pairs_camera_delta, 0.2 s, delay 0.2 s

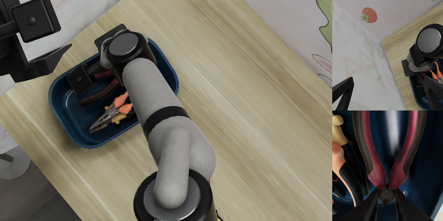R -76 -88 1016, 4 18 98, -54 -82 17, 22. L -158 -129 690, 59 -39 71, 33 91 24, 89. Camera 1017, 0 -21 -98

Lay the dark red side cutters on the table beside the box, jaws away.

R: position x=-17 y=-67 z=-48 rotation rx=+6.0 ry=-3.6 rz=-0.1 grip=-22
